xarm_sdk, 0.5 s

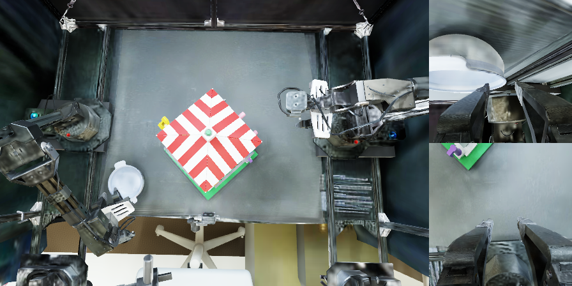R -8 -260 210, 1 33 -95, 100 -1 1, 28. L -240 332 65, 58 29 -76, -45 90 0, 31. Camera -218 -22 935, 18 1 -98, 3 -100 0
right.set_servo_cartesian([-7.6, -260.4, 209.8, 179.6, -19.0, 89.8])
right.set_gripper_position(386)
left.set_servo_cartesian([-240.2, 331.6, 64.9, -180.0, 40.1, -153.5])
left.set_gripper_position(437)

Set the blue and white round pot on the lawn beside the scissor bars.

right.set_servo_cartesian([-7.9, -260.4, 209.6, 179.6, -19.0, 89.8])
right.set_gripper_position(401)
left.set_servo_cartesian([-225.5, 338.6, 44.7, -179.6, 40.4, -152.7])
left.set_gripper_position(451)
